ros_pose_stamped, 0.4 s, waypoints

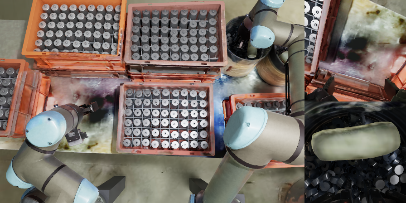R 761 -357 87, -6 6 -100, -94 32 7, 23. L 404 296 264, 33 12 -94, -33 94 0, 88. Camera 268 11 1013, 22 3 -97, 2 -100 -2
right_pose: {position: {x: 0.7614, y: -0.3574, z: 0.0873}, orientation: {x: 0.582, y: -0.812, z: -0.041, w: 0.006}}
right_gripper: {position: 0.0232}
left_pose: {position: {x: 0.4038, y: 0.2959, z: 0.2636}, orientation: {x: -0.165, y: 0.971, z: 0.030, w: 0.173}}
left_gripper: {position: 0.0876}

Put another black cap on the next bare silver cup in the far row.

right_pose: {position: {x: 0.7554, y: -0.3374, z: 0.0886}, orientation: {x: 0.582, y: -0.812, z: -0.039, w: 0.004}}
right_gripper: {position: 0.0230}
left_pose: {position: {x: 0.4039, y: 0.2960, z: 0.2637}, orientation: {x: -0.164, y: 0.971, z: 0.030, w: 0.173}}
left_gripper: {position: 0.0871}
